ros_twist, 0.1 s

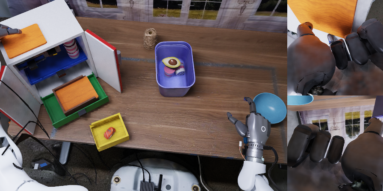R 475 -276 167, 75 31 -58, -61 67 -43, 76, tips -67 -120 237, -65 -209 236, -22 -139 132, -6 -145 127, 10 -152 120. L 605 601 369, 44 -54 -72, 35 84 -42, 43, tips -56 142 223, -55 195 223, -24 151 121, -4 154 117, 18 153 117. Camera 25 59 1118, 44 5 -90, 11 -99 0

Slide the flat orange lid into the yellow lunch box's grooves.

right_twist: {linear: {x: 0.000, y: 0.000, z: 0.000}, angular: {x: 0.00, y: 0.00, z: 0.00}}
right_gripper: {position: 0.077}
right_thumb: {thumb_x: 0.000, thumb_y: 0.000, thumb_z: 0.000}
right_index: {index_x: 0.000, index_y: 0.000, index_z: 0.000}
right_middle: {middle_x: 0.000, middle_y: 0.000, middle_z: 0.000}
right_ring: {ring_x: 0.000, ring_y: 0.000, ring_z: 0.000}
right_little: {little_x: 0.000, little_y: 0.000, little_z: 0.000}
left_twist: {linear: {x: -0.067, y: -0.038, z: 0.002}, angular: {x: 0.00, y: 0.00, z: 0.00}}
left_gripper: {position: 0.045}
left_thumb: {thumb_x: 0.000, thumb_y: 0.000, thumb_z: 0.000}
left_index: {index_x: 0.000, index_y: 0.000, index_z: 0.000}
left_middle: {middle_x: 0.000, middle_y: 0.000, middle_z: 0.000}
left_ring: {ring_x: 0.000, ring_y: 0.000, ring_z: 0.000}
left_little: {little_x: 0.000, little_y: 0.000, little_z: 0.000}
